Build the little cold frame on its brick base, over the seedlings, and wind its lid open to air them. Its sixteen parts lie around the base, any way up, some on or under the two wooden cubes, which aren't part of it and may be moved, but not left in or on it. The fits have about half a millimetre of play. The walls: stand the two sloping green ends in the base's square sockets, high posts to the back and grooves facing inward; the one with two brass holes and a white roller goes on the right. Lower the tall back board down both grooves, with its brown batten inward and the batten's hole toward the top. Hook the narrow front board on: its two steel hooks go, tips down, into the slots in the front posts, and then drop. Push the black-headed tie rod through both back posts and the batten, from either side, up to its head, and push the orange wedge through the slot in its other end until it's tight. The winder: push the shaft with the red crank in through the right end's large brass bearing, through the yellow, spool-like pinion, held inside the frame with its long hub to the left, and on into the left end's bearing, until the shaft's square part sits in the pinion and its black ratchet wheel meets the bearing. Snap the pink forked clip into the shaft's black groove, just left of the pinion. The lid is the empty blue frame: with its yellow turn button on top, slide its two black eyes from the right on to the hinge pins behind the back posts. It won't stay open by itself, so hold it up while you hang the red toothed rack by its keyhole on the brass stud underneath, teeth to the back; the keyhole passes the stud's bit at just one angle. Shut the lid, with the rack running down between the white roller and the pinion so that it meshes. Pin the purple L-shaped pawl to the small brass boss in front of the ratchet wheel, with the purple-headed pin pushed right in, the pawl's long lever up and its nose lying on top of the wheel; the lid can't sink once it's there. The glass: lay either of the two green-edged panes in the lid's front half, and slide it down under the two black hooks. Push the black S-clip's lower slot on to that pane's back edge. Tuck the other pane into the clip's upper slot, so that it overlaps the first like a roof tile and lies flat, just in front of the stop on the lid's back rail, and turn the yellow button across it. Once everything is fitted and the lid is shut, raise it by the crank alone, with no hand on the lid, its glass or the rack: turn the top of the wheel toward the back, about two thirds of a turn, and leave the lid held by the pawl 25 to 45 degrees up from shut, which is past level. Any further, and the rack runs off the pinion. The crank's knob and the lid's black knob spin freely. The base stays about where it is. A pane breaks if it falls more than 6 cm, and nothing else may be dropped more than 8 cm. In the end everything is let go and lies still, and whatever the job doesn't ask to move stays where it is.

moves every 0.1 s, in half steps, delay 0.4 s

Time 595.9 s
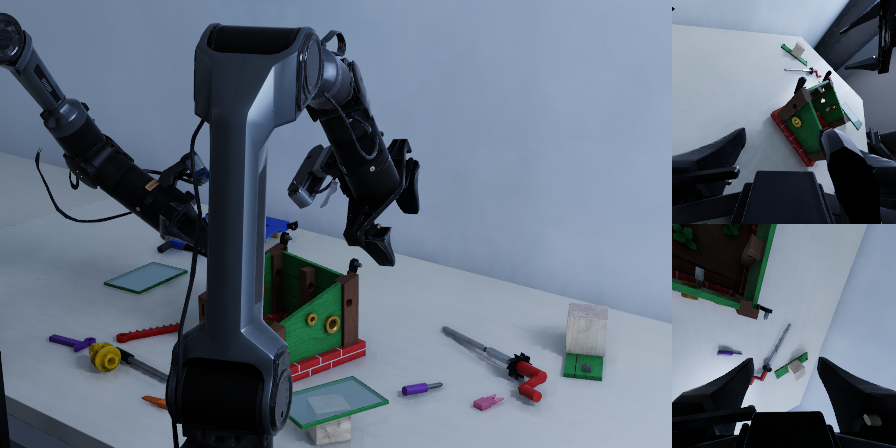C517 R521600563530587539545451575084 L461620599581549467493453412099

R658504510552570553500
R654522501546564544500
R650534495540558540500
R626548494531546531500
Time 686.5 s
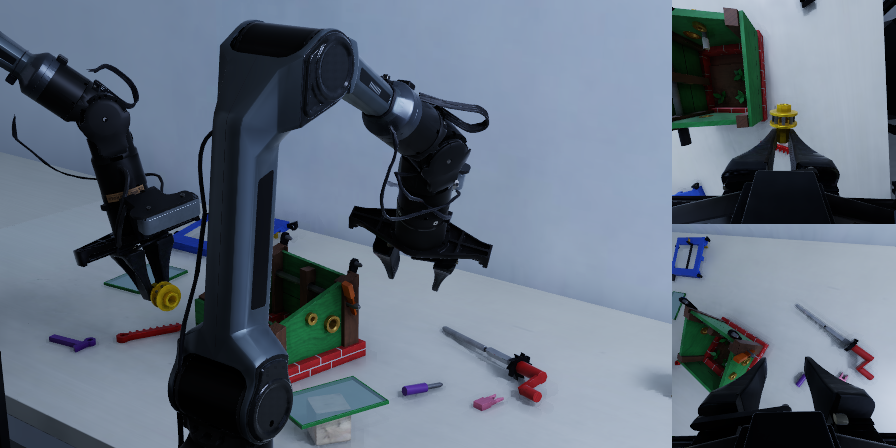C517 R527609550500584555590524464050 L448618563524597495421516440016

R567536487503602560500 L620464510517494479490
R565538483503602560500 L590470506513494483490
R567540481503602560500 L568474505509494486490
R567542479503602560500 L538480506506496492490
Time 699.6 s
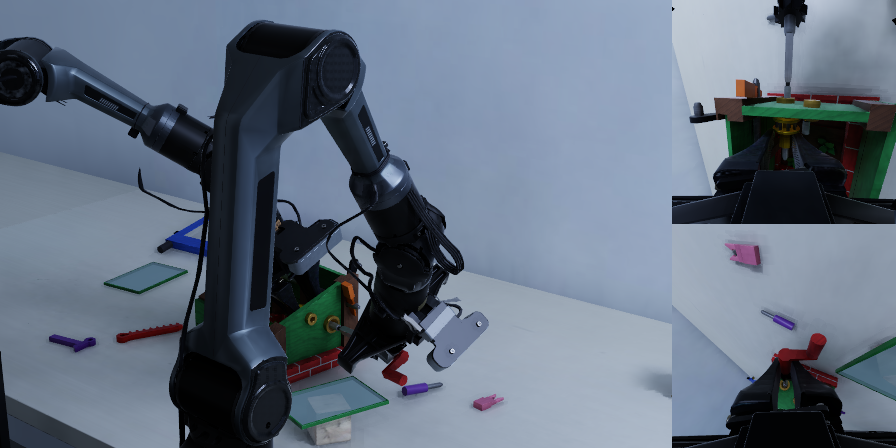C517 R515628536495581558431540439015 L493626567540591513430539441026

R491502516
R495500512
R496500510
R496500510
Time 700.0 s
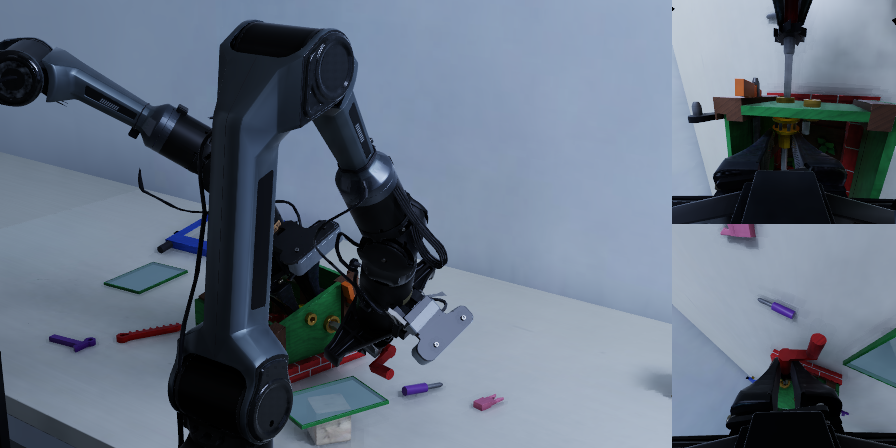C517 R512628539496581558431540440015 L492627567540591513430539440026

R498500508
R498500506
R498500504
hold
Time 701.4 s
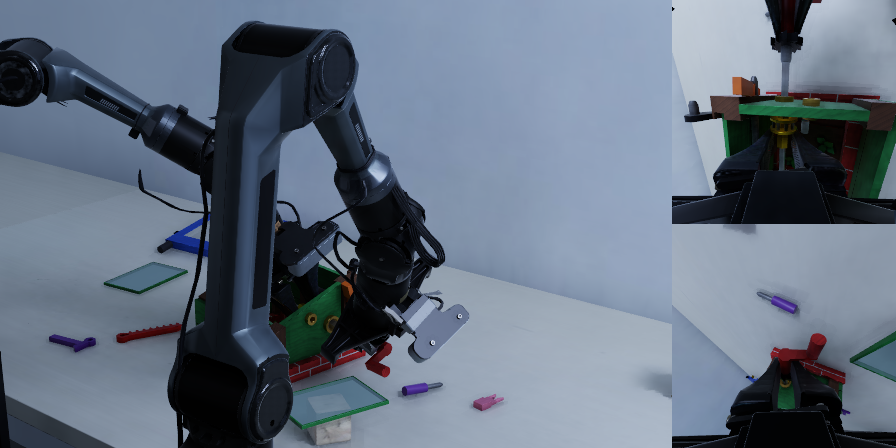C517 R511628541495581558431540439015 L492627567539591513430539440022

hold
L498500502496498502490
R500500500502500498490 L498500506494498506490
R500500500502500496490 L498500504492498510490
R500500500504500496490 L498500504491498514490
R498502500504500496490 L498500502491496514490
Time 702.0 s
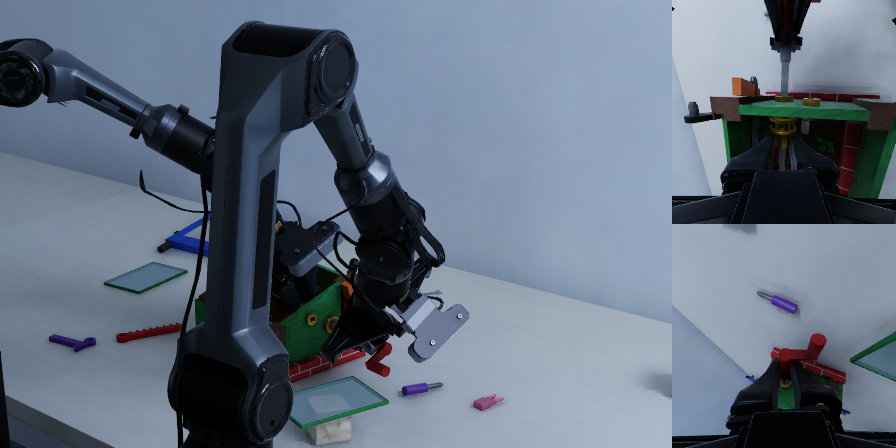C517 R511628541495581558431540439015 L492627567538591513429538440018

R498500502504500494490 L498500502489496514490
R498500502504500494490 L498500502489496514490
L498500502491498512490
L496500504494498508490
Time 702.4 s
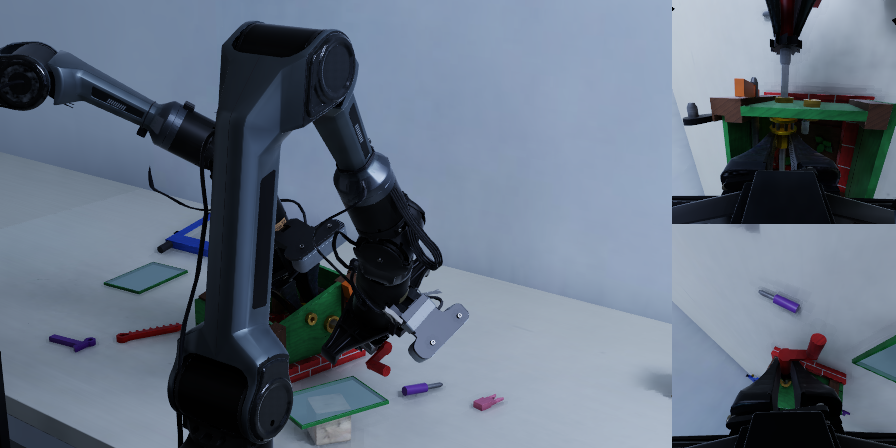C517 R511628542496580560432541439015 L492627567534594509428532439018

L498500504
hold
hold
hold
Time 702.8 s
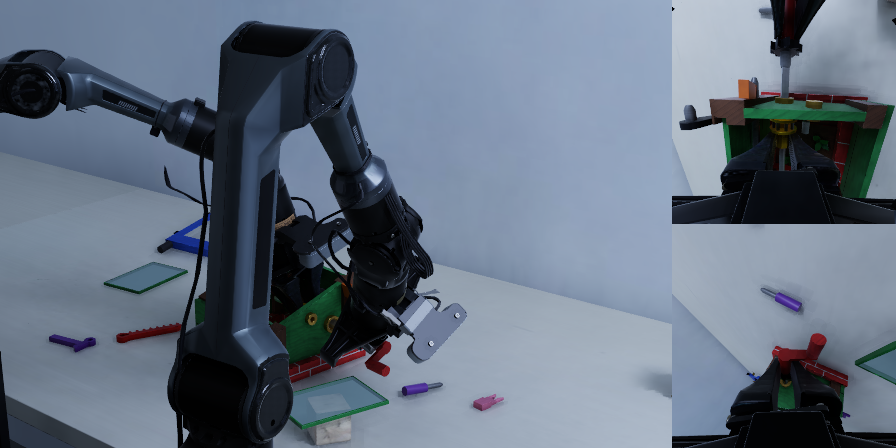C517 R511628542497579561433544440015 L492627567528596505427524436018

hold
hold
hold
hold
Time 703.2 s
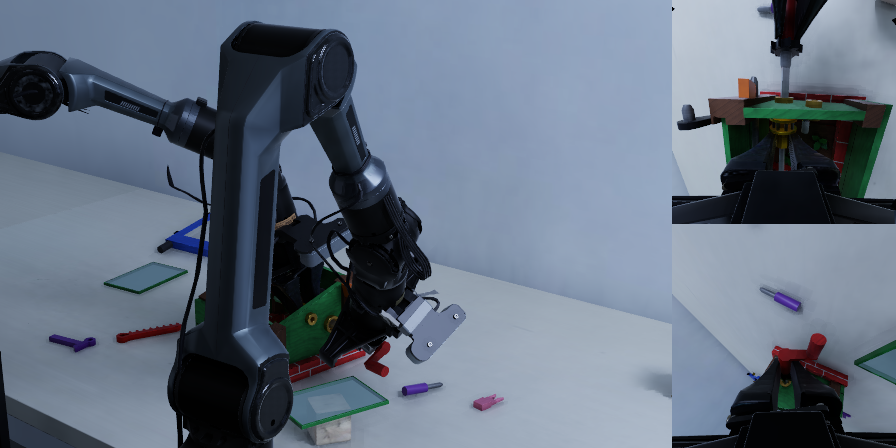C517 R511628542497579561433544440015 L492627567526596504427523436018

R500500502
R498500504
R496500506502500498490
R494500508
R492500508
R490500510
R488500509 L500500496
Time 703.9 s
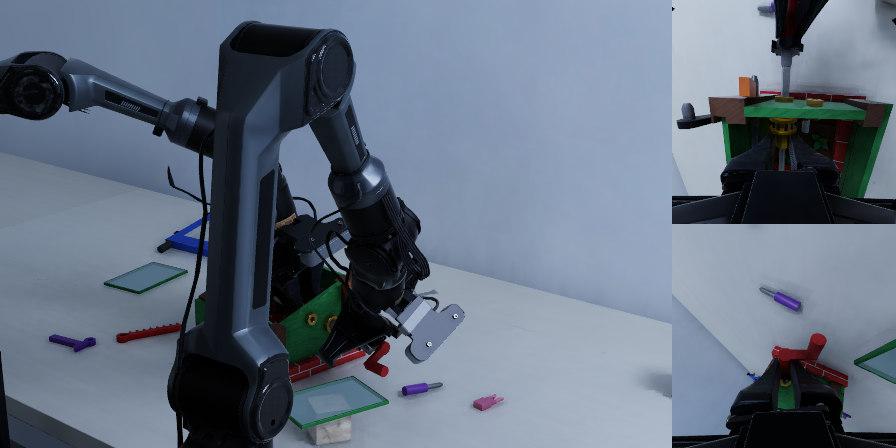C517 R511628542498579561433545440015 L492627567526596504427522436018

R488500509 L502500494
R487498511 L504498496
R487498511 L504498496
R487498511 L504498496
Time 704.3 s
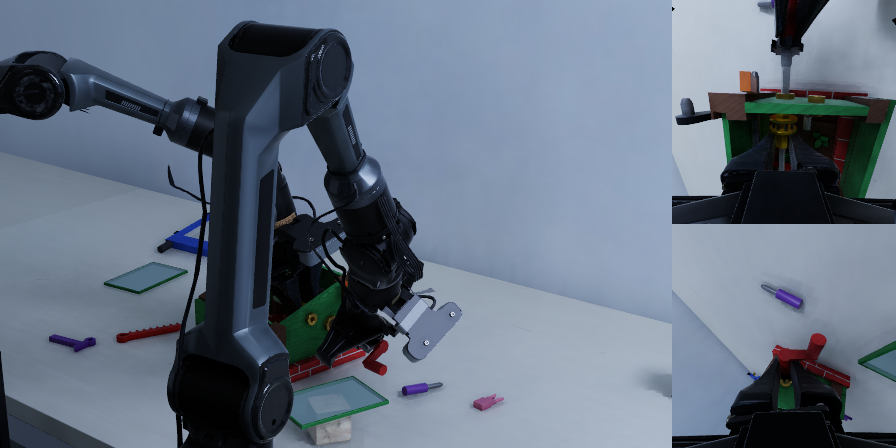C517 R510628543499579562434546441015 L491627568525597504427522436018

R487498511 L504496496
R487496511 L504496496
R487496511 L504498496
R487496511 L504498496
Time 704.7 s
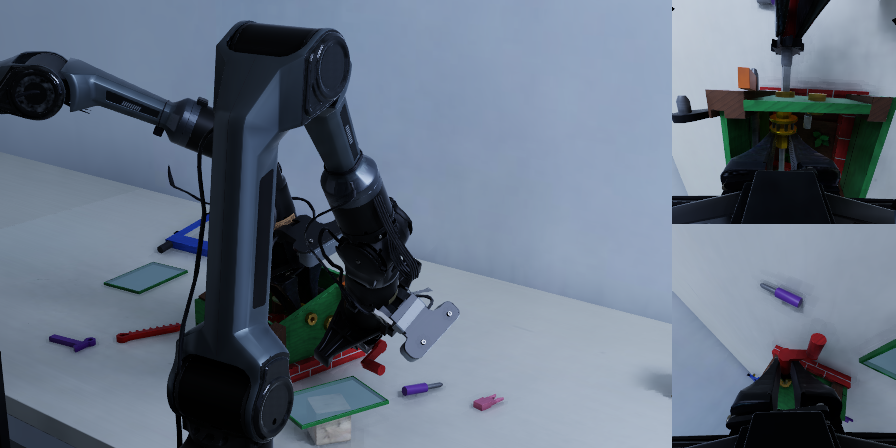C517 R510628543500579561434546441015 L491628568525597504427522436018

R488496509 L504498496
R488496509 L504498498
R488496509 L502498498
R488496509 L502498498
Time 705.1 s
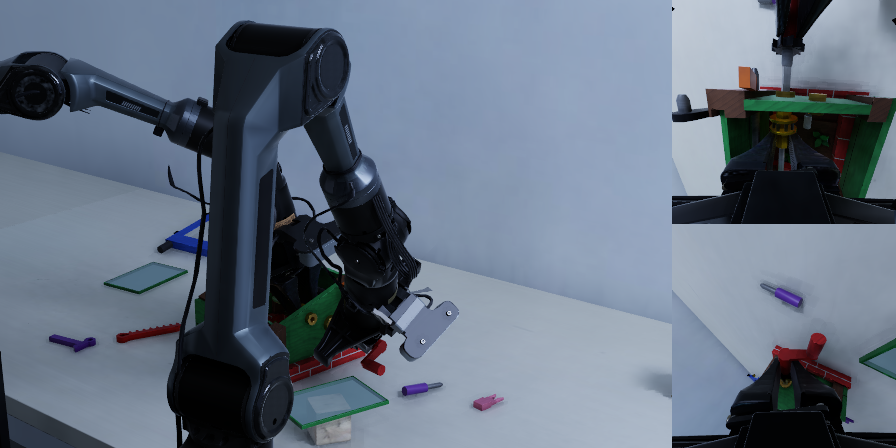C517 R510628544501579561434546441015 L491628568525597504427522435017

R488496509 L502498498
R488496509 L502498498
R496496504
R502496496
R504498494 L502498498500500498514
R504498494 L502498500502500500506
hold
L496500510
R496500500 L494500510
R494500504498500506490 L494500508
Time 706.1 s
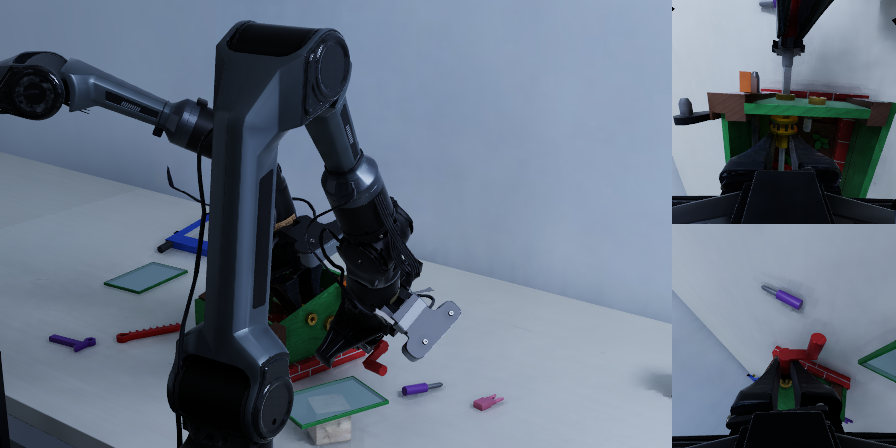C517 R510628543500579561434546441015 L492628567526596504428522434022

R492500506498500506490 L496500506
R490500510498500506490 L494502504
R489498514 L494502502
R489498516502498498490 L496502502
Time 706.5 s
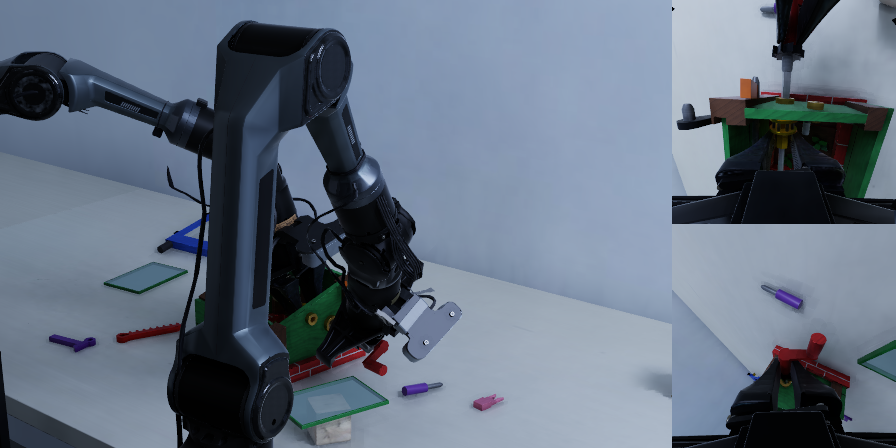C517 R510628543499579562434546441015 L492627567527596504428523435023

R487500515504496496490 L496502502
R485500515504492494490
R487502511504494496490
R490502508
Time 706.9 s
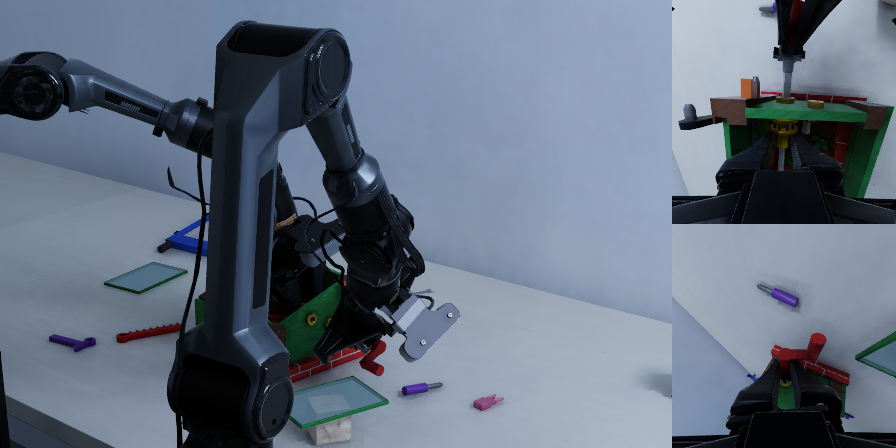C517 R509628543498580561432543441015 L492627567526596504427523435023

R490502506 L504500498
R492502504
R492504504
R492502504
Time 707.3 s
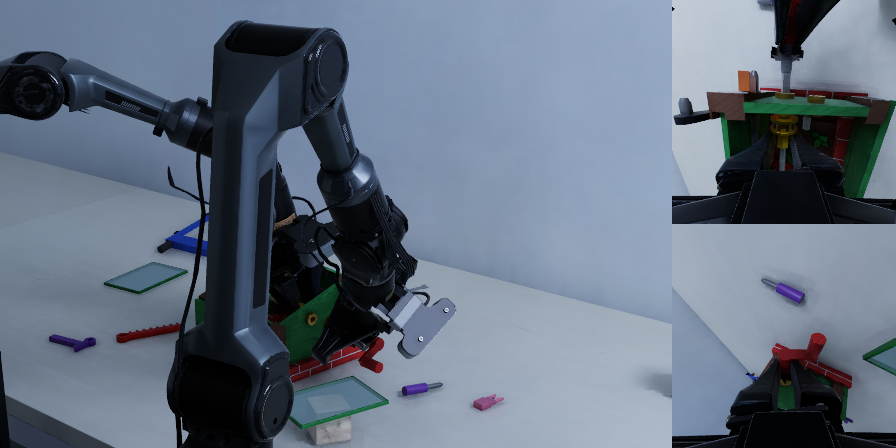C517 R509628544500579562435547440015 L491627568525597505427522435023

R492502502
R494500502
R496500502
R496500502
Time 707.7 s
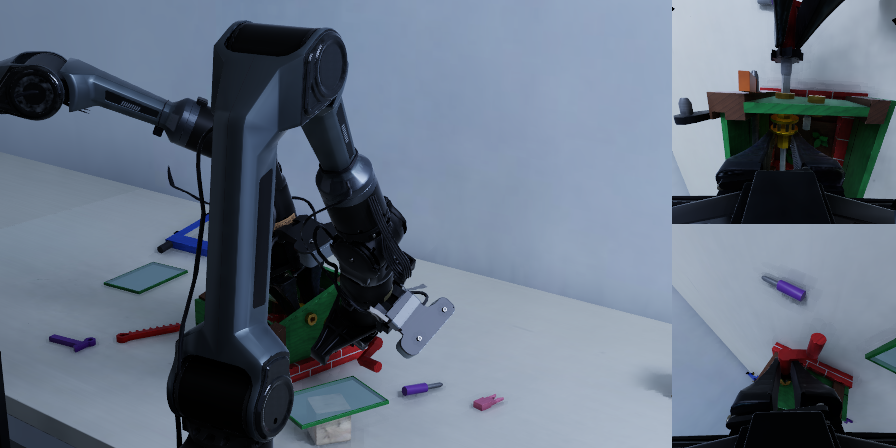C517 R508628545500578562435547440015 L491627568525597505427522435023

R496500502
R494500506500498502490
R492498510 L500500500
R489498512500502502490
